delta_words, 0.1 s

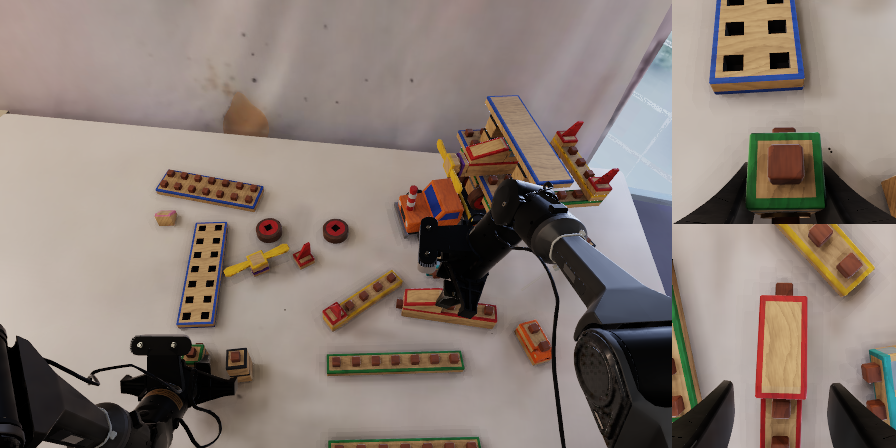R 176 642 363, -26 97 2, 15 2 99, 48. L -228 710 262, 1 70 71, 100 1 -2, 31. Camera 733, 0 79 61, 100 0 0

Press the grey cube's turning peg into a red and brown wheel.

R right 0 tipaway 0 open 1 L left 1 up 13 close 31
